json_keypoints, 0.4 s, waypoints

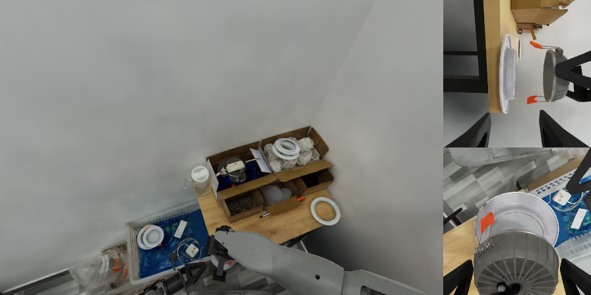R 303 46 76, 0 -1 -100, 17 99 -1, 82. L 256 127 21, 49 -87 -6, 3 -5 100, 44. Base. Camera 158 57 998, 56 0 -83, 0 -100 0
{"right": {"points": [302.8, 47.3, 196.3, 293.8, -4.3, 76.8, 311.3, 96.3, 75.7]}, "left": {"points": [196.6, 231.4, 27.6, 256.8, 125.7, 53.0, 254.6, 128.6, -11.2]}, "base": [0.0, 0.0, 0.000]}

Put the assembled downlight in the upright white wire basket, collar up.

{"right": {"points": [302.7, 47.2, 196.2, 295.5, 6.6, 76.7, 309.2, 85.2, 75.8]}, "left": {"points": [211.7, 207.9, 13.5, 272.0, 102.6, 37.0, 270.2, 105.0, -22.0]}}
